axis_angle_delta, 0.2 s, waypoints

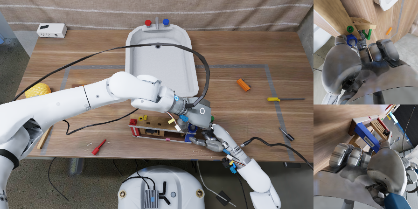R 417 -120 92, 10 96 -26, -99 11 1, 32, tips -50 -141 234, -47 -181 234, -20 -142 134, 1 -143 131, 21 -149 123. L 419 -117 149, 24 4 -97, 17 -99 0, 44, tips -70 139 220, -68 194 221, -32 149 122, -11 150 120, 9 156 112. Camera 158 9 845, 46 1 -89, -1 -100 -1

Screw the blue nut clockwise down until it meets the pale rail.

right position: 0.0 0.0 0.0; gripper: 3.6; thumb: 0.0 0.1 0.0; index: 0.0 -0.1 0.0; middle: 0.0 0.0 0.0
left position: 0.1 0.2 -0.1; rotation: 0.43 0.10 0.90 0.3; gripper: 4.9; thumb: 0.0 -0.1 0.0; index: 0.0 0.1 0.0; ring: 0.0 0.0 0.0
